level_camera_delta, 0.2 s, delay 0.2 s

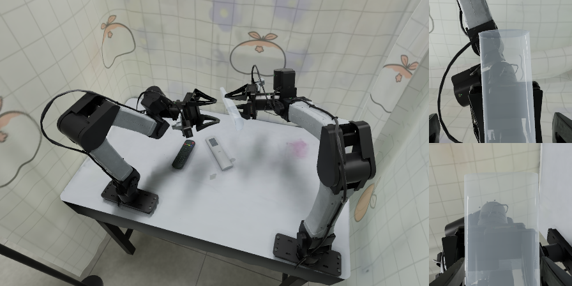R 55 535 624, -96 18 19, 17 98 -10, 51. L 1 525 569, 96 -16 -22, 15 99 -6, 78. Camera 812, 0 77 64, 100 -1 0

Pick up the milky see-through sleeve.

R495490501503498501459 L501504496500501501499
